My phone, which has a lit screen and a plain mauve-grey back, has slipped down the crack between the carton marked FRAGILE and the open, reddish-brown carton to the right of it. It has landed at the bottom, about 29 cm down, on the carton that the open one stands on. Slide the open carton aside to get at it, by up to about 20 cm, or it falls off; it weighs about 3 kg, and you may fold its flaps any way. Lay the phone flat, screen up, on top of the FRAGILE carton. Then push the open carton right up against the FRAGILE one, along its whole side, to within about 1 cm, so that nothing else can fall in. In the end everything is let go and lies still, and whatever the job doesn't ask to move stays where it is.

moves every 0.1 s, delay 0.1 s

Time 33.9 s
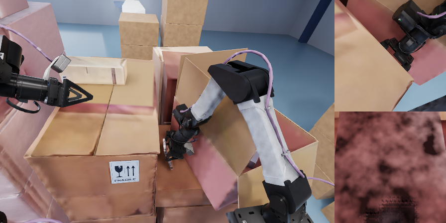C540 R513662373453588502508507401074 L449582356578544545563453437090

R494435511525493510490 L515512508486493484500
R494435511526493510490 L515511509487493484500
R495437509526493510490 L515511509487493484500
R494437507526493510490 L515511508487493484500
R494436507526494510490 L515510509487493484500
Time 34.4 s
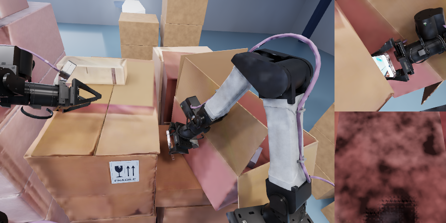C540 R514645370445582517513528405074 L454585358581537545558434452090

R493437508526494510490 L514509509488493485500
R492435509527494510490 L515509510488493484500
R491434510529493511490 L516509510487492484500
R491440510526494510490 L514509509489493486500
R490438509527494510490 L513508510489492485500
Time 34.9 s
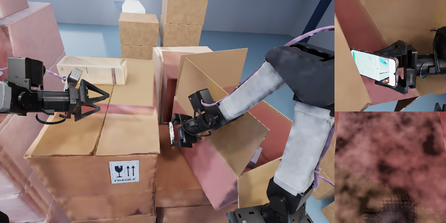C540 R514629368438573529515548413074 L460589360584530546547418468089

R489436509528494510490 L512509512488491485500
R490440508527494510490 L511509511489491487500
R485437508530494511490 L513509512488490486500
R481435508532493512490 L514508514487488484500
R473437505535493513490 L516511514485487482500
